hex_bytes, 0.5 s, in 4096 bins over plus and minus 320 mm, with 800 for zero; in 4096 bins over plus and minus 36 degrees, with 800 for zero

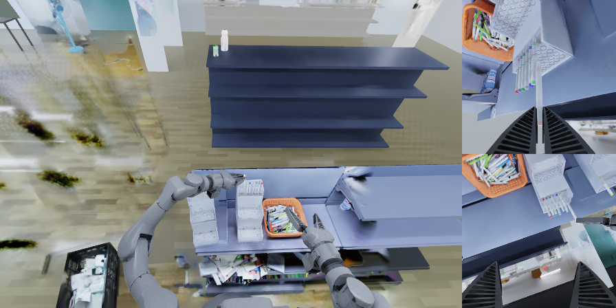R 297 763 421, -7 36 93, -95 -32 5, 119. L 79 883 691, 69 49 53, -60 0 80, 9. Camera 1309, 1 71 70, 100 -2 0

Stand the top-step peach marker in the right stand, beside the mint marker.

80080080080080080002E8707F58497E8851828F97
